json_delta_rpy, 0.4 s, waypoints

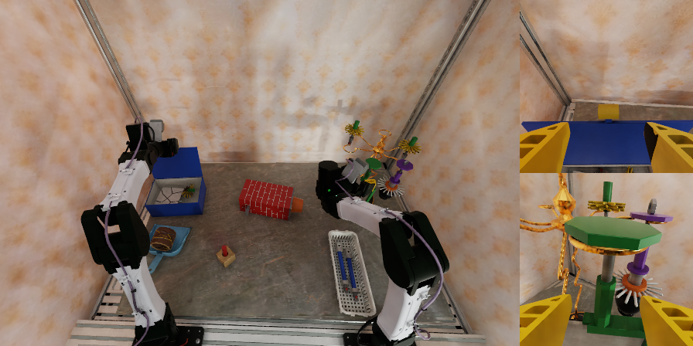R 457 -318 244, 45 -89 -4, -89 -45 6, 57. L 580 424 279, 89 8 -45, 8 -100 -1, 62. Camera -86 24 823, 69 3 -72, 4 -100 -1

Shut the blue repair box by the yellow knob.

{"right": {"position": {"x": -15.3, "y": 57.4, "z": -0.8}, "rotation": {"roll": 0.1, "pitch": 0.9, "yaw": 8.9}, "grip": 0.62}, "left": {"position": {"x": 36.5, "y": 4.9, "z": -35.6}, "rotation": {"roll": -0.9, "pitch": 2.4, "yaw": 0.5}}}
